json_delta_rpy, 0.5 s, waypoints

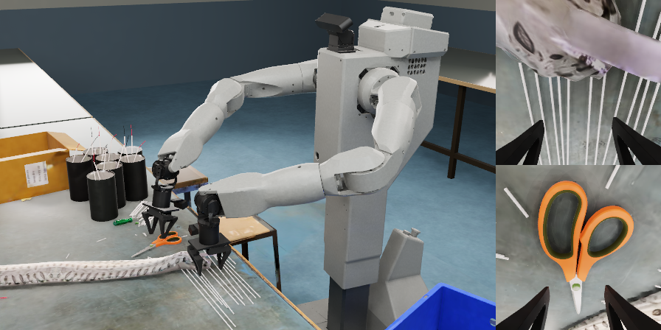R 759 53 43, 19 11 -98, -50 87 1, 53. L 665 314 34, 0 -1 -100, -99 -13 0, 65. Base. Camera 1073 1703 878, -33 -88 -34, -94 35 0

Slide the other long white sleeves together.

{"right": {"position": {"x": -1.1, "y": 0.3, "z": -2.2}, "rotation": {"roll": 0.1, "pitch": 0.2, "yaw": 0.3}, "grip": 0.60}, "left": {"position": {"x": -2.5, "y": -0.6, "z": -6.3}, "rotation": {"roll": -0.2, "pitch": 0.4, "yaw": 0.0}, "grip": 0.73}}
